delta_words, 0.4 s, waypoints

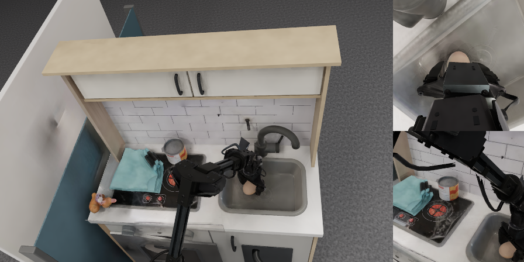R -1 958 528, 2 100 1, 72 -1 -69, 48. Camera 984, -14 78 61, 99 17 0

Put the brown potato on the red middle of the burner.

R down 8 near 1 tipleft 1 close 38
